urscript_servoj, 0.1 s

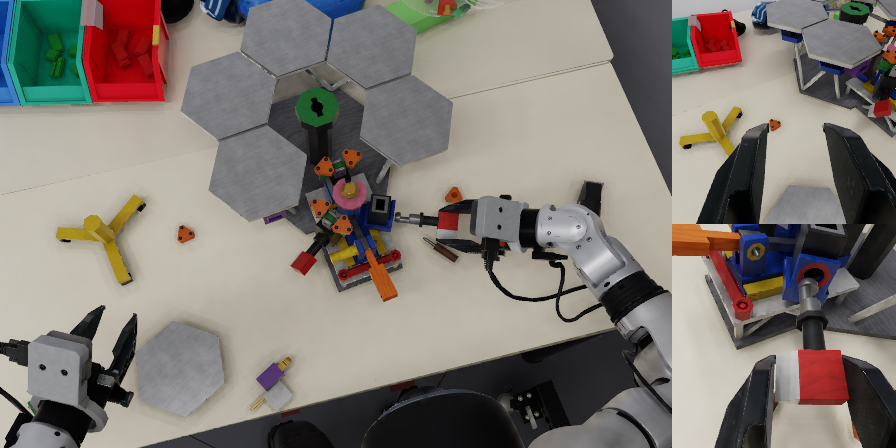R joints -35 -66 37 11 40 -4 48, 319 -131 79, 37 78 -50, 93 -32 19, 34. L joints 39 76 70 -20 -80 41 -35, 252 265 234, 83 -41 -38, -44 -90 0, 32. Camera 83 70 929, 30 -7 -95, -22 -98 0
servoj([-0.6172, -1.1532, 0.6533, 0.2003, 0.7053, -0.0722, 0.8336]) # right
rq_move(148) # right
servoj([0.6877, 1.3308, 1.2175, -0.3550, -1.3940, 0.7232, -0.6044]) # left
rq_move(157) # left

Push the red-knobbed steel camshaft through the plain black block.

servoj([-0.6160, -1.1568, 0.6433, 0.2032, 0.7108, -0.0708, 0.8335]) # right
rq_move(255) # right
rq_move(160) # left
